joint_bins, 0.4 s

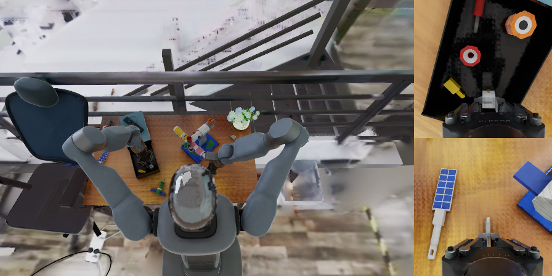R joints 51 62 -117 114 80 -18 -5, 351 -45 15, 4 35 -94, 100 -7 1, 8. L joints -60 -54 137 -92 157 29 -37, 393 288 17, -20 -17 -96, 64 -77 0, 22. Camera -157 -35 1370, 48 -1 -88, -2 -100 0

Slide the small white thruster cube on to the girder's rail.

145 123 130 137 133 122 120 0 103 131 133 119 116 135 113 0
